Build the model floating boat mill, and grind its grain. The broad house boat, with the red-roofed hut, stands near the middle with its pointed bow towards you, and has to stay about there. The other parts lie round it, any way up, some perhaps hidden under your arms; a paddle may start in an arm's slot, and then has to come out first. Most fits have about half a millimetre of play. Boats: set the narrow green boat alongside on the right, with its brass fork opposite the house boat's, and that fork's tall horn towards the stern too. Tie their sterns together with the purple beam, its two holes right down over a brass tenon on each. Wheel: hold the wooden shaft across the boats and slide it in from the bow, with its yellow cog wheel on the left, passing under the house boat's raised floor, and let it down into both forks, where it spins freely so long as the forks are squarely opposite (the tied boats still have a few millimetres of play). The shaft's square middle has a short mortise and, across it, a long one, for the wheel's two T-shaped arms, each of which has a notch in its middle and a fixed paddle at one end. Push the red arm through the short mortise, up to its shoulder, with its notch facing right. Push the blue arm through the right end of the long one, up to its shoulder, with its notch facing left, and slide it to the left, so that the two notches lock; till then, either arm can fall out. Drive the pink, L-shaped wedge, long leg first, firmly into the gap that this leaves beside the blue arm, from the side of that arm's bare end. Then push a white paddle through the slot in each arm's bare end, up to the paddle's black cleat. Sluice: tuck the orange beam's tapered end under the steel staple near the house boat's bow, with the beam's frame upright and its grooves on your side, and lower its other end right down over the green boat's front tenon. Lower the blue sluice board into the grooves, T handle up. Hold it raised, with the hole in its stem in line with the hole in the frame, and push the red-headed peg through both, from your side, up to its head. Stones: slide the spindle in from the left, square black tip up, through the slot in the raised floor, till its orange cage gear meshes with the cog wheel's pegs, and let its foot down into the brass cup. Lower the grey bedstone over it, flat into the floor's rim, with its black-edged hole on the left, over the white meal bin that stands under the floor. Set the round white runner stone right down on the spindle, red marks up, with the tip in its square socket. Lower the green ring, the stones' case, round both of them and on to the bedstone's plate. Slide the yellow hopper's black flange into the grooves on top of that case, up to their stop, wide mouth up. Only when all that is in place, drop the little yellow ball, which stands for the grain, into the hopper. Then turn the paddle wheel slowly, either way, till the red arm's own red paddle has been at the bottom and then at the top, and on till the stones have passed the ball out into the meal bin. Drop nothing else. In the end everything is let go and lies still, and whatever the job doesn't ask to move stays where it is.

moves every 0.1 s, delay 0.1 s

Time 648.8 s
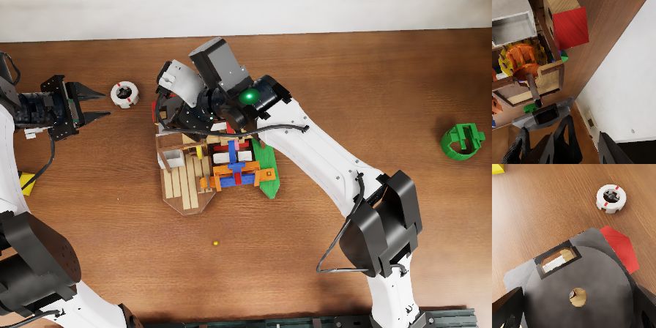C568 R469677348438573527539498592069 L439666345562564545475461589030

R497497497 L506492495503501501500
R497497497 L506492495503501501500
R497497497 L506492495503501500500
R497497497 L505492495503501500500
R497497497 L505492495503501501500
R497497497 L506492495503501501500
R497497497 L506492495503501500500
R497497497 L506492495503501500500
R497497497 L506492495503501500500
R497497497 L506491495503501501500
R497497497 L505492495503501501500
R498497497 L505493496503501500500
R498497497 L504495496
R498497498 L504496497
R498497498 L504495497
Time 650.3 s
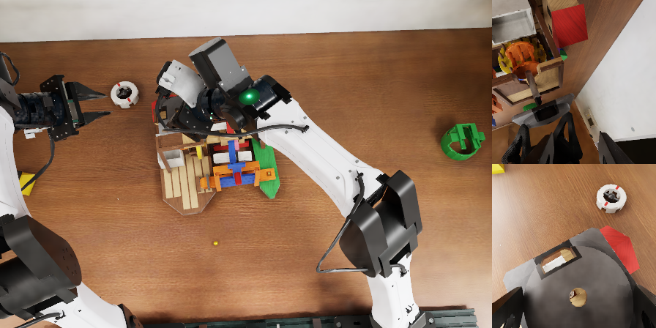C568 R469677348437573527538499592069 L439665345562564546475460588030

R498497498 L504496497
R498497498 L504496497
R498497498 L504496497
R498497498 L504496497
R498497498 L504496497
R498497498 L504496497
R499497499 L502497498
R500497500 L501498499
R500497500
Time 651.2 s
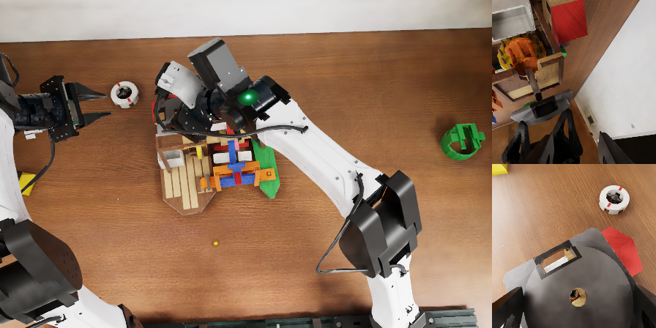C568 R469677347437573526538499593069 L440664344562563547476459588030

R500497501
R499499499501499501490
R497501498
R496504496501498501490
R497505495
R499503496
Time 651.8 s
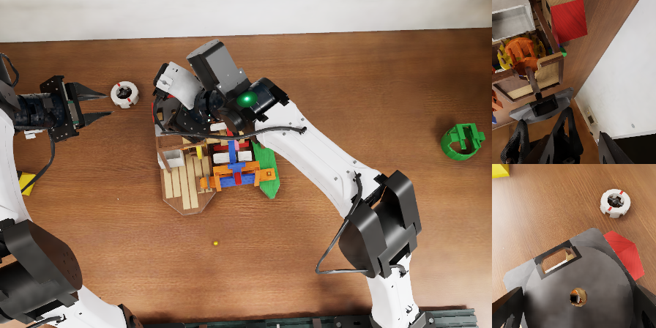C568 R467678346436572526536499593069 L440664344562563547476458588030

hold
hold
hold
hold
R501498500
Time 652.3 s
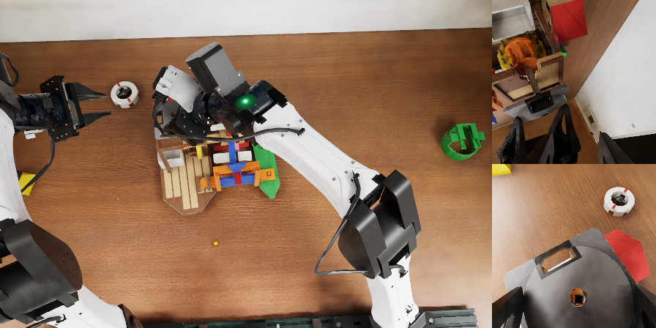C568 R467679346436572525536499593069 L440664344562563547476458588030

R500497500
R500497500
R500497500
R500497500
R501497500
R500497500
R501497500
R501497500
R501497500
R500497500
R500496500
R500496500
R500496500
R500496500
R500496500
R500496500
R500496500
R500496500
R500496500
R500499500
R500502500
R501504501
R502506501
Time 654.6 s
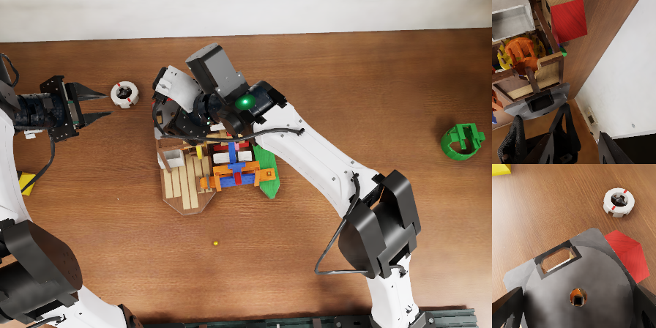C568 R467679346435572526536499593069 L440663344562563547476458588030

R503505501
R503505501
R503505501
R503503501
R503501501
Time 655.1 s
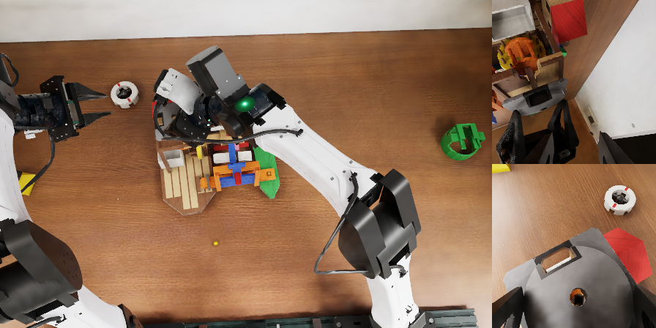C568 R467680346436572526536499593069 L440663344562563547476458588030

R503501501
R503501501
R502501501
R502500501
R502500501
R502500501
R502500501
R502500501
R502500501
R502500501
R502499501
R502499501
R502499501
R502500501
R502500502
R502500502
